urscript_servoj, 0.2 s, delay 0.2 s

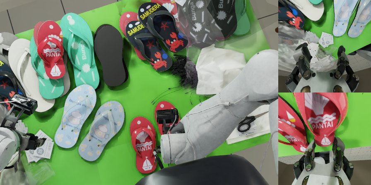R joints 4 -78 -51 -115 109 36 -36, 183 -77 15, 1 0 -100, -18 -98 0, 59. L joints 65 -18 -53 -113 23 -4 -69, 337 339 139, 14 -10 -99, -60 -80 0, 88. Camera 217 28 1181, 15 -4 -99, -26 -96 0
servoj([0.0640, -1.3610, -0.8861, -2.0029, 1.9007, 0.6254, -0.6350]) # right
rq_move(130) # right
servoj([1.1342, -0.3061, -0.9260, -1.9796, 0.4008, -0.0679, -1.1981]) # left
rq_move(68) # left

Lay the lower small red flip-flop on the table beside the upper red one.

servoj([0.0946, -1.3417, -0.8678, -2.0742, 1.9571, 0.6280, -0.6866]) # right
rq_move(216) # right
rq_move(66) # left
